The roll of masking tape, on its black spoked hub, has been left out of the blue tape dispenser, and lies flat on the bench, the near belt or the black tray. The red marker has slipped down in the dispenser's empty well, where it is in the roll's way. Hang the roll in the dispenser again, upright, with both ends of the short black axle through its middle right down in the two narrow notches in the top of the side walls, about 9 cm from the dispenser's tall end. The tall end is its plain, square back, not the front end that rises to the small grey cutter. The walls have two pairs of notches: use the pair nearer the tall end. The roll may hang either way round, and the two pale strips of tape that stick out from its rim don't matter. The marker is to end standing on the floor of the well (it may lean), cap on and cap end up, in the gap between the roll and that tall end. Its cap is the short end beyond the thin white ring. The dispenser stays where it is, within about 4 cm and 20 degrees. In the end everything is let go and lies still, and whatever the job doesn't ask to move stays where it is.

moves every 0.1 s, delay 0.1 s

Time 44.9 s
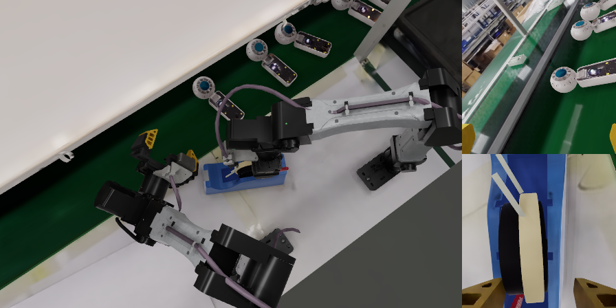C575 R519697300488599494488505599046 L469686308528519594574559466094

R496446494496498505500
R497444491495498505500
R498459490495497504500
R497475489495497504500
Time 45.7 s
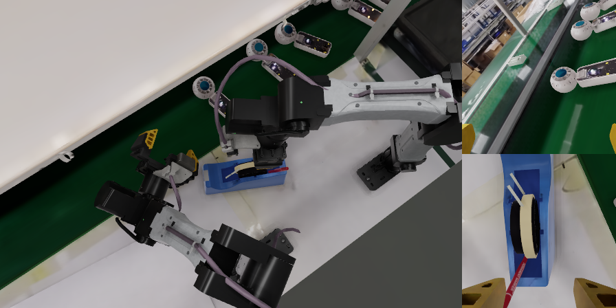C575 R518682301485599494489504599046 L469686308528519594574559466094

R500493489495497502500
R500494490496497502500
R500495492497498501500
R500496495
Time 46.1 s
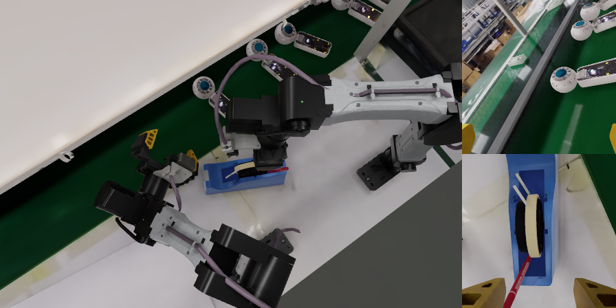C575 R518681300485598491489507599046 L469686308528519594574559466094

R500497496
R501498497
R501498498
hold
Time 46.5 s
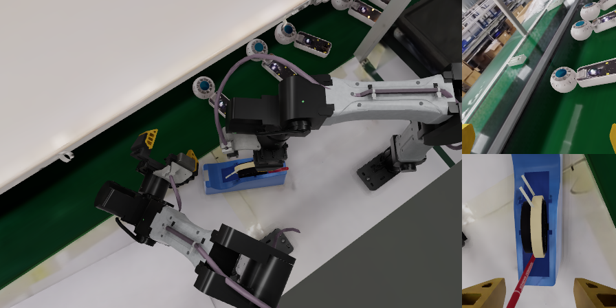C575 R518681299485598490488508599046 L469686308528519594574559466094

hold
hold
hold
hold
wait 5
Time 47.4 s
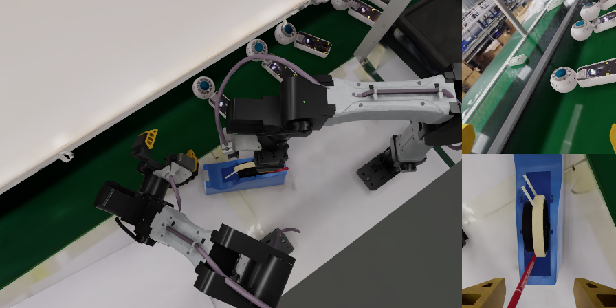C575 R518681299484598490488508599046 L469686308528519594574559466094

hold
hold
hold
hold
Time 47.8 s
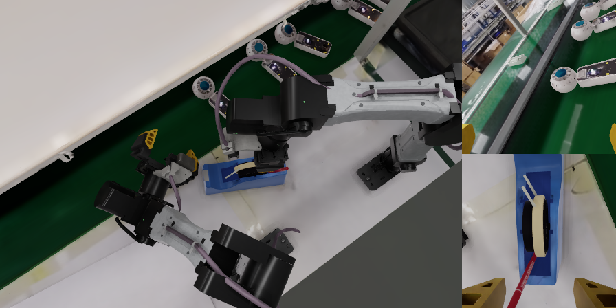C575 R518681299484598490488508599046 L469686308528519594574559466094

hold
hold
hold
hold
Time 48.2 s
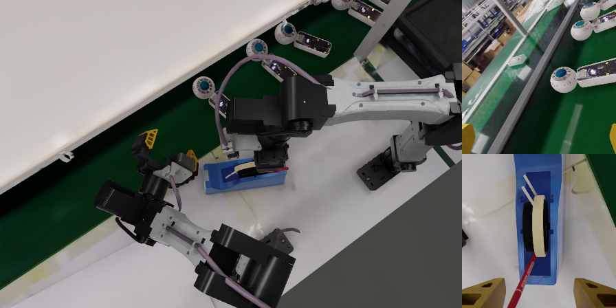C575 R518681299484598490488508599046 L469686308528519594574559466094

done
